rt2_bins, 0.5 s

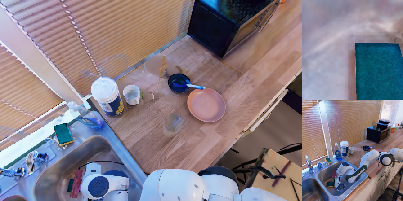R 761 392 78, 37 28 -89, 61 -79 0, 49. Camera 511 168 1025, 27 -35 -90, -79 -61 0

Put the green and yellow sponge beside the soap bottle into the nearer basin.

0 128 128 122 129 128 128 132
